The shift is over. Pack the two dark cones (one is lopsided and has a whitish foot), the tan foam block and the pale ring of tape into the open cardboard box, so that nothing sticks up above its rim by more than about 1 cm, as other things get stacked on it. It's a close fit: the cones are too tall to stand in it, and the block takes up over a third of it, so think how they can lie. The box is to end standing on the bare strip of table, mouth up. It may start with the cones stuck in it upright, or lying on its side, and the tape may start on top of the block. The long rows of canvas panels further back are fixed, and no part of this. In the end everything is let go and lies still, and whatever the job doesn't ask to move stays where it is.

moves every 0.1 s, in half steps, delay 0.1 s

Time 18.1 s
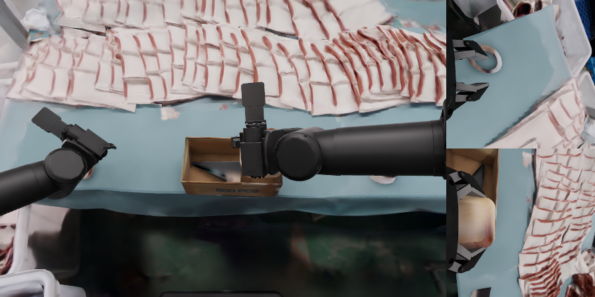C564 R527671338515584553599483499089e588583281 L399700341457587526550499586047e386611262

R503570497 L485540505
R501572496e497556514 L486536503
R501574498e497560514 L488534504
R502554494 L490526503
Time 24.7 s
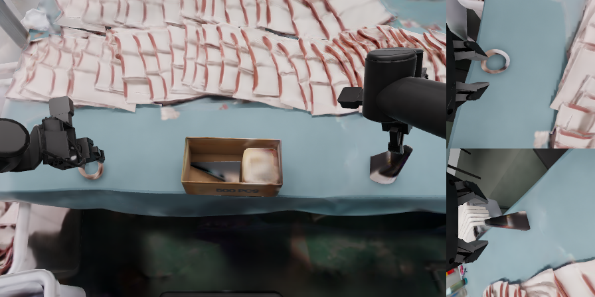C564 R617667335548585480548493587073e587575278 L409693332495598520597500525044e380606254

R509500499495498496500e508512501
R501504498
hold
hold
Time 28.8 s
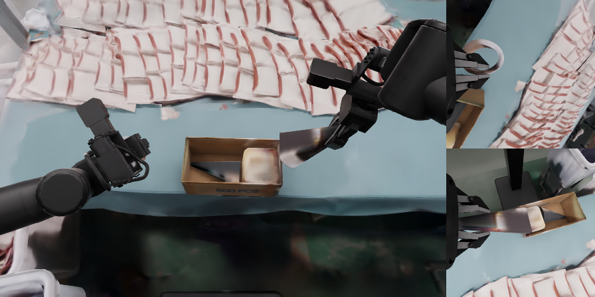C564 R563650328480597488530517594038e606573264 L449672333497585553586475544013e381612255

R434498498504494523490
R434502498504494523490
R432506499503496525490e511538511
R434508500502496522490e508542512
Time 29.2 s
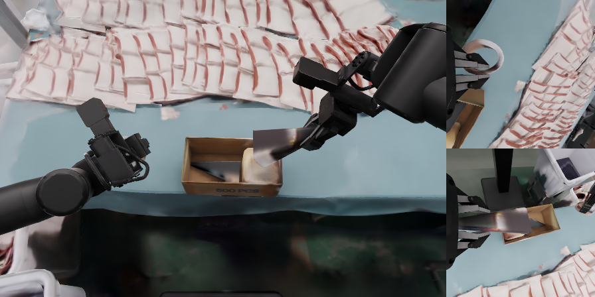C564 R547650327461592490522520595038e607578265 L449672333497584554586475544013e381612255

R432514497502496522490
R431516496503496525490
R434518498503496525490
R436522499504496523490
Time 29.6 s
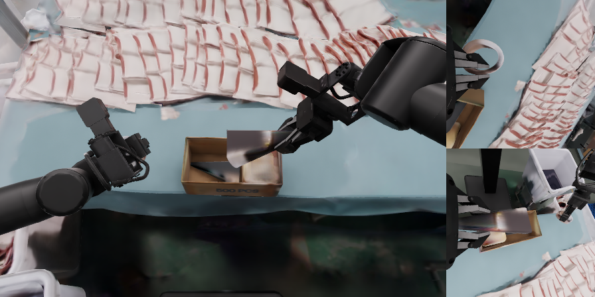C564 R534653327448585490516522596038e608584267 L449672333497584554586475544013e381612255

R435526496502496522490
R435528496502494522490
R460518499501496513490e498536510
R468516498500498511490e499536508
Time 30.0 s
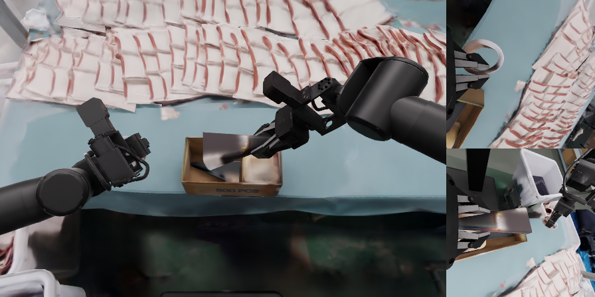C564 R521658326436576489510522597038e608591270 L449672333497584554586475544013e381612255

R463514501503498514490
R465520501502498512490 Le501490503
R470516501501498509490 Le501488503
R476510501503500510490
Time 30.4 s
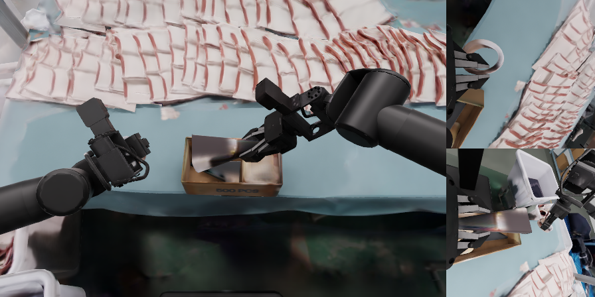C564 R514662325430570489507522597038e607597272 L449672334497584554586475545013e381611256

R484506502502500507490
R487504501
R487502501502498505490
R487502501
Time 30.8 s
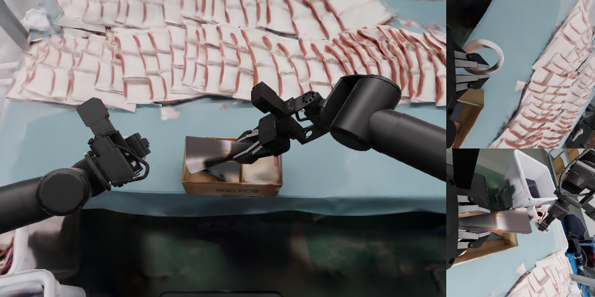C564 R510663325426566489505522597038e606600273 L449672334497584554586475544013e381611256

R490504503
R490502505503500503490
R488502504
R492504503501500503490
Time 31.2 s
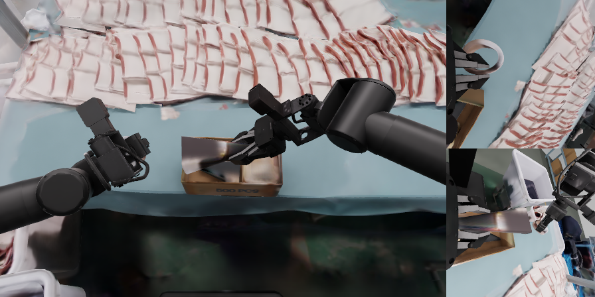C564 R508664325425565489504521598038e605601273 L449672334497584554586475544013e381610256

R495498502
R499498504
R499496504
R499496504
R499496502
hold
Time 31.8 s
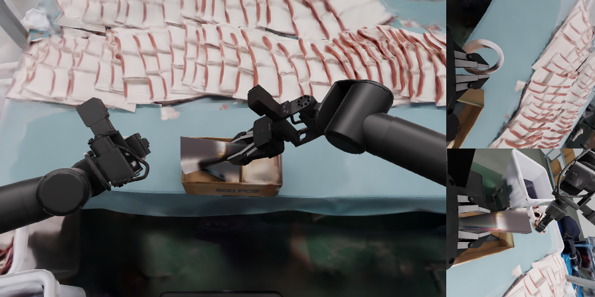C564 R508665325424564489504521598038e605601273 L449672334497584554586475544013e381610256

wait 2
R509502504506498490490
R517504507513498477490
R511532504508498484490
R503558499
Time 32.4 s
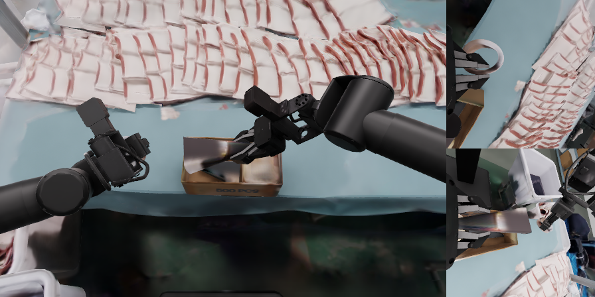C564 R509666327431572493504514599038e604600274 L449672334497584554586475544013e381610256

R504570495
R502570494
R501572498e495548502
R504556495e497540501
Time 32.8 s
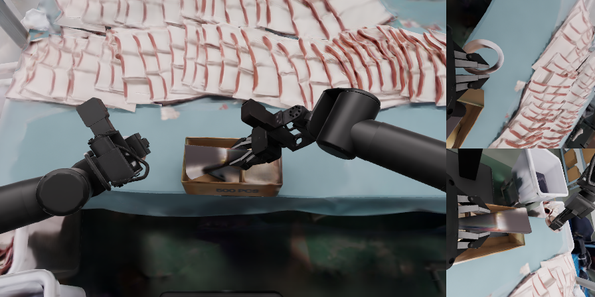C564 R510678327431572492504514599038e603604275 L449672334497584554586475544013e381610256

R500540496 L519498501501498498490
R498536499 L537498504502496494490
R499534497 L559500504504496491490
R501528496 L567500505504496489490
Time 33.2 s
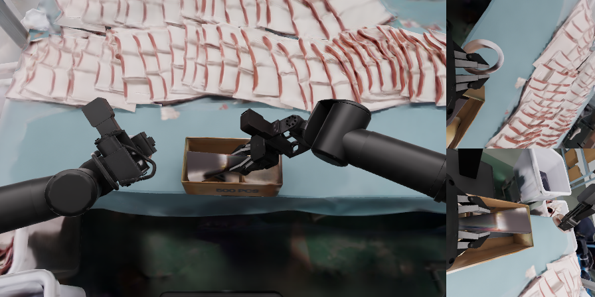C564 R510686326431572492504515599038e602610275 L454671334498584555584471546013e384611259

R501518498 L561500503504498491490
R503512499501502498515 L561500504504496491490
R501506498500502500515 L569498506503496488490
R501504496498500499512 L565500504502496490490
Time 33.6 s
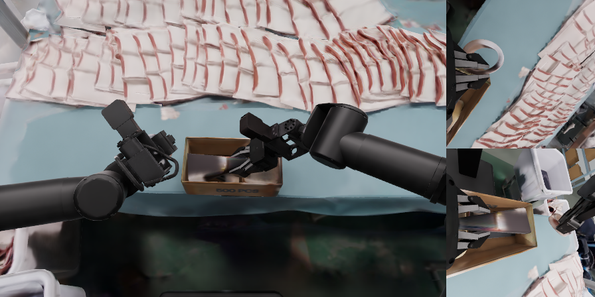C564 R510689326431572493505515599044e602612275 L467670336503582558580463548013e391614267

R503504499 L562500507504496491490
R503504499 L568500507504496489490
R503504499 L562500505504496489490
L562500505504496489490
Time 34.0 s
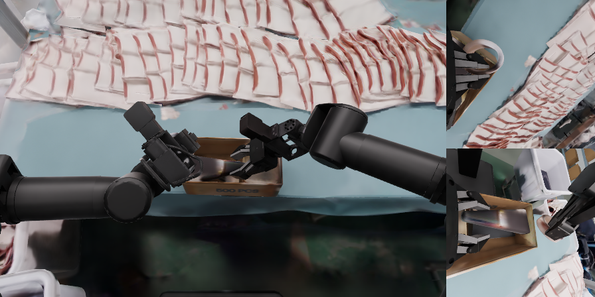C564 R510689326431572492505515599051e602612275 L481670337508579560575456549013e400618275

L566500507503494488490
L562500505502494490490
R514488501 L564498508504496491490
R527474502 L568500507504496489490
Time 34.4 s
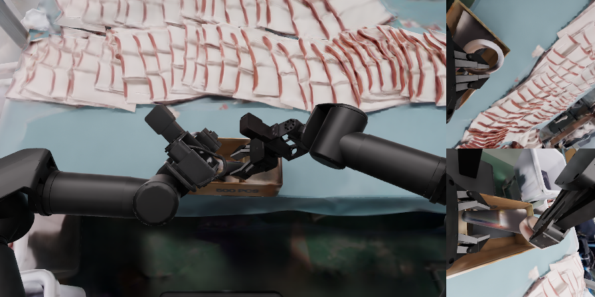C564 R510689326431572491504516599051e602611275 L496669338512577563569448550013e412622281

R524476505 L548500504504496491490
R528470505 L531502504502496494490
R539458505 L526500506501496496490
R555458498 L518502503
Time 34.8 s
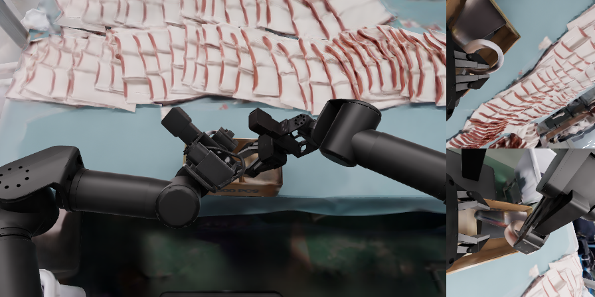C564 R517682326431572491505516599051e607609272 L505669339515575565565443551013e419624284

R556468483e545496456 L504502501
R541484484e535504466
R530488484
R531490480 Le499484504
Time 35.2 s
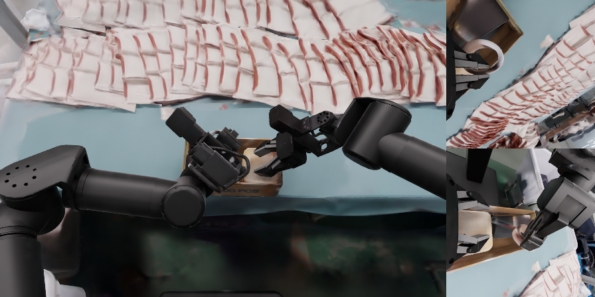C564 R525678324431572492505516599051e613607266 L506669339515575565565443551013e421624284

R532490485 Le500482504
R525492486
R520494488
R514494492
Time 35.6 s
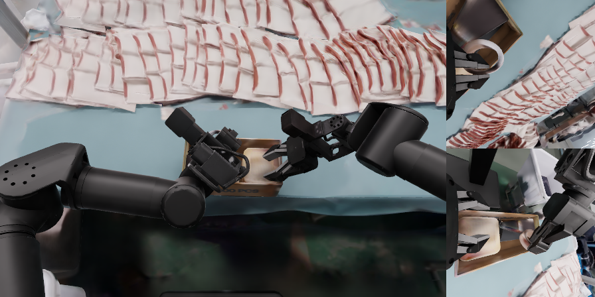C564 R531677320431572492505516599051e617606261 L505669339514575565565443551013e421623285

R511496494
R511496494
R511496494
R510496495
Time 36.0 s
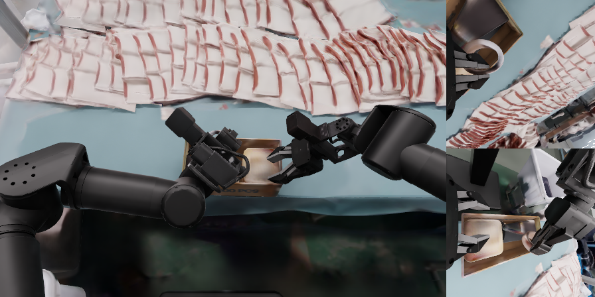C564 R533676319431572492505516599051e618606259 L505669339514575565565443551013e421622285

R510496495 Le500486504
R510496495 Le500484504
R505498498
hold
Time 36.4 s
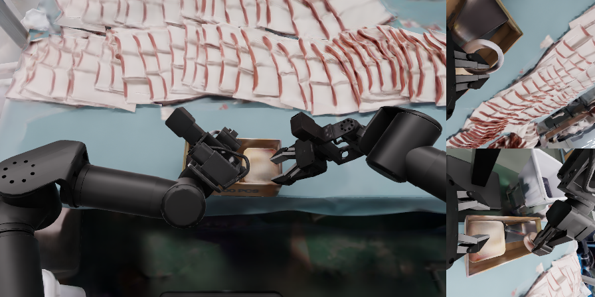C564 R535676318431572492505516599051e619606258 L505669339514575565565443551013e421621285

hold
hold
R482502512502500501460 L491498501502496490490
R462504526500500500460 L482492502505490481490
R444506534500500500461 L476496501504488480490
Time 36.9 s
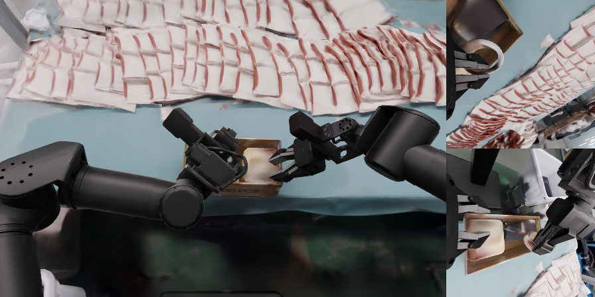C564 R533676319431572492505515599030e618606259 L504668340517573567561439551013e420622285

R440508539500500500479 L480496501503490482490
R440510539500500500494 L480494501503488482490
R463506522 L487498499502492490490
R464510520 L485498500503492488490
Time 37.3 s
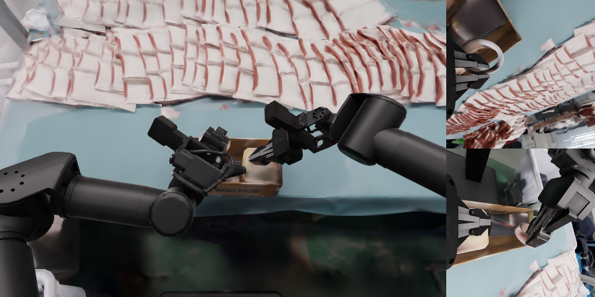C564 R521677326431572492505515599000e610607269 L500667340520568570548431554013e416626282

R451516532 L477492504504488478490
R458510520e468522526 L480498501502490484490
R473524509e480528512 L486500499501492487490
R474540505 L485496500503492486490
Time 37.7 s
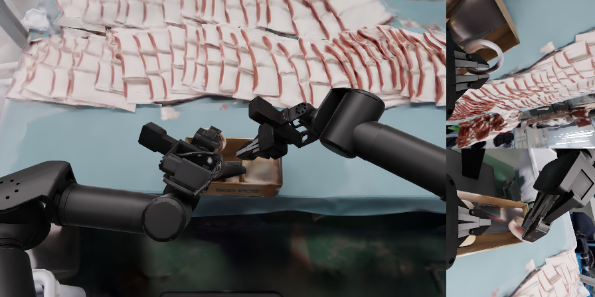C564 R514680331432573493505515599000e604610274 L497666341523564573537425555013e413631279

R481532484 L487500499501494492490e492530482
R493514469 L496502499e498522488
R500506461 L499504502
R499506459
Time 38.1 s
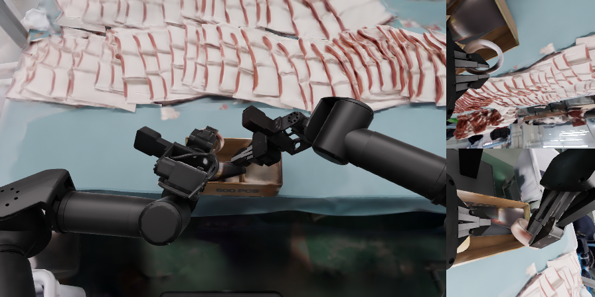C564 R511685327431572493505515599000e603613274 L495665340524562575531422555013e411634276

R504492474
R508480490
R527464502
R542452503
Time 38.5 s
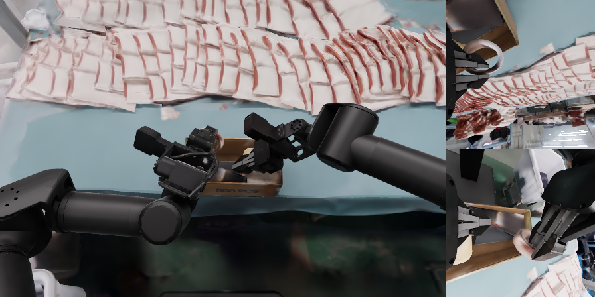C564 R513683323432572492505516599000e607612271 L495665341524562575531422555013e411635276

R549458502e533492470 Le500514494
R542470497e529500470 Le500514494
R535482492
R530486495
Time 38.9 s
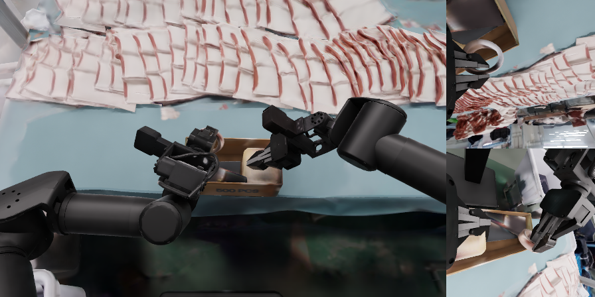C564 R521676322431572492505515599000e613610266 L495665341524562574531423555013e411636276

R525488497
R515490500
R513492499
R512492498
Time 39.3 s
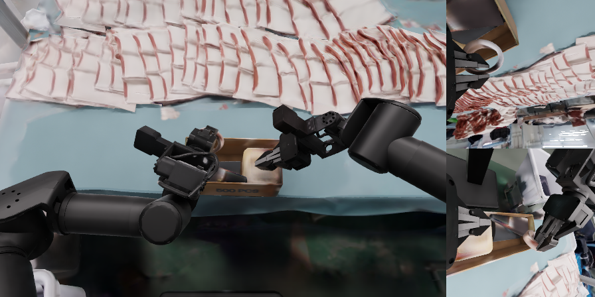C564 R526674321431572492505516599000e615609263 L495665341524562575531422555013e411636275

R511492500
R509492499 Le500512494
R512494498 Le500512494
R512494498
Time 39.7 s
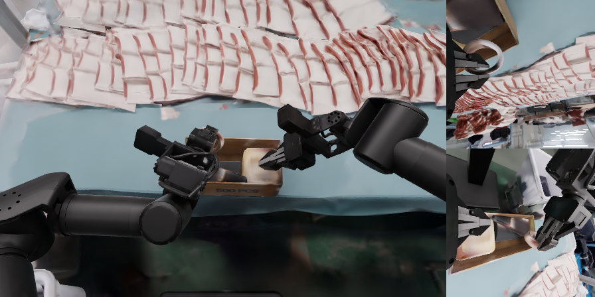C564 R528673321431572492505515599000e616608261 L495665341524562575531422555013e411637275

R509494499
R504496501
hold
hold
